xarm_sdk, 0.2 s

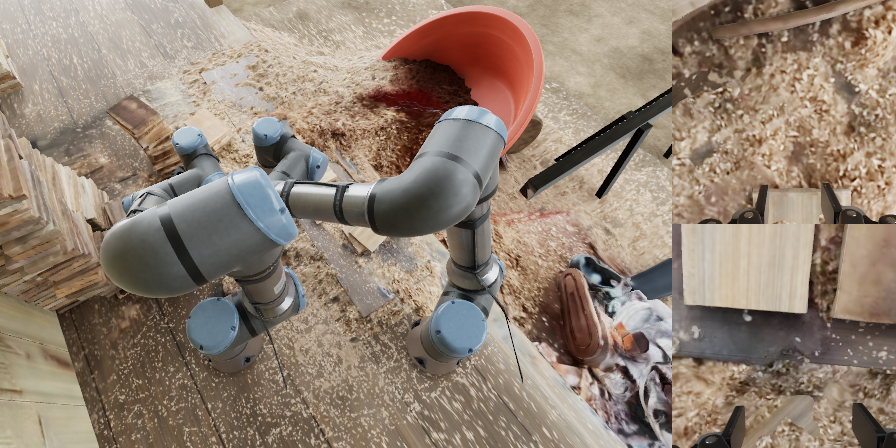R 412 179 39, -2 3 -100, -78 -63 -1, 78. L 383 339 36, -1 -4 -100, 99 -10 0, 42. Camera -181 16 984, 48 -2 -88, 1 -100 2
right.set_servo_cartesian([411.7, 179.3, 39.1, -179.7, 2.1, -51.0])
right.set_gripper_position(756)
left.set_servo_cartesian([383.4, 338.6, 36.0, -179.9, 2.0, 84.0])
left.set_gripper_position(408)

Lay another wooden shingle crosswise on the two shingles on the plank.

right.set_servo_cartesian([411.3, 178.4, 14.1, -179.8, 2.0, -51.0])
right.set_gripper_position(758)
left.set_servo_cartesian([383.2, 341.0, 11.9, -179.8, 2.1, 84.0])
left.set_gripper_position(411)
